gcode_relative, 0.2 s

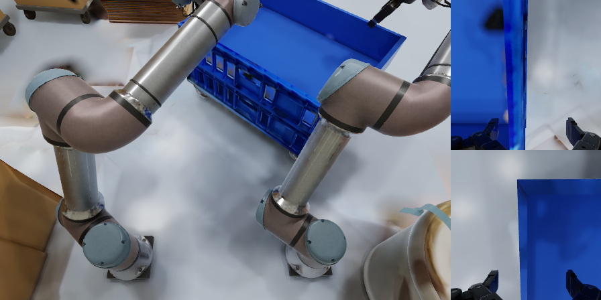R 704 -556 406, 26 28 -92, -74 68 0, 88. L 638 37 405, 21 23 -95, -74 67 0, 88. Camera -150 -43 1012, 49 1 -87, -1 -100 -2

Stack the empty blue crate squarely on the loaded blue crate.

T1 G91 G1 X-8.6 Y2.1 Z7.8
T2 G91 G1 X-8.6 Y2.4 Z8.2 A0.0 B0.0 C0.0 S87.3
